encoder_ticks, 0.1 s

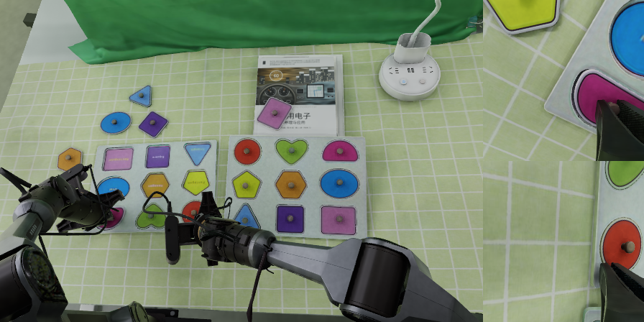R joints 71 128 -93 -22 36 -13, 219 186 20, 33 33 -88, 92 9 38, 4. L joints 29 88 -39 -4 37 0, 229 414 22, 12 1 -99, 53 -84 5, 12. Camera 1 -5 837, 41 13 -90, 6 -99 -12
2855,3508,987,1797,2455,1898,4,2379,3046,1601,1997,2471,2053,12

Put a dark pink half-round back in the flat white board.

2855,3516,985,1802,2466,1895,4,2384,3040,1607,2000,2477,2046,8
